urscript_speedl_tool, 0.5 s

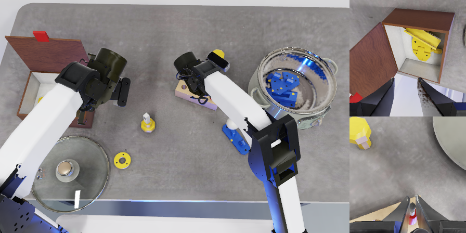R 142 799 459, 42 81 41, 74 -4 -68, 6. L -239 656 373, -45 77 46, -20 42 -89, 27. Camera 882, 1 91 41, 100 -1 0

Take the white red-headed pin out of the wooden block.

speedl(in_tool([-0.064, 0.027, -0.041, 0.02, -0.68, -0.06]), a=5) # right
rq_move(255) # right
speedl(in_tool([0.000, 0.000, 0.000, 0.00, 0.00, 0.00]), a=5) # left
rq_move(178) # left
